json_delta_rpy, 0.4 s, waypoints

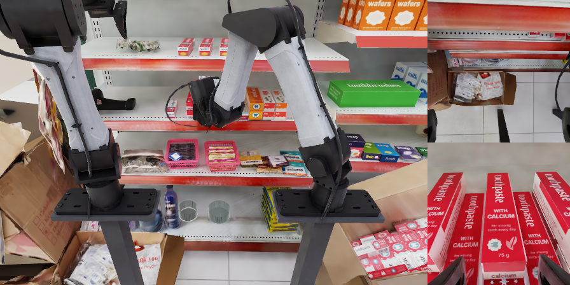R 417 21 51, 96 -3 -26, -2 -100 1, 59. L 275 277 305, 44 -2 -90, 2 -100 3, 98. Camera -411 -5 414, 85 2 -52, 2 -100 -1

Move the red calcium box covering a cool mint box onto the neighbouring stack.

{"right": {"position": {"x": 4.5, "y": -1.1, "z": -2.6}, "rotation": {"roll": -0.1, "pitch": 0.2, "yaw": 1.1}, "grip": 0.41}, "left": {"position": {"x": 0.0, "y": 0.0, "z": 0.2}}}
